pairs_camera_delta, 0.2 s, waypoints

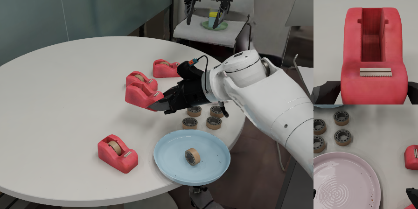R 141 -253 1003, -26 96 -8, -92 -22 33, 72. L -4 -8 853, -79 21 58, 45 -45 77, 50. Camera 562, 0 -82 -57

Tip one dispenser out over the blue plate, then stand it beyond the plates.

R: position x=+0 y=+0 z=+0 rotation rx=+0.1 ry=+0.0 rz=+0.0 | L: position x=-3 y=+0 z=+12 rotation rx=+1.0 ry=-1.5 rz=-2.5 grip=-42
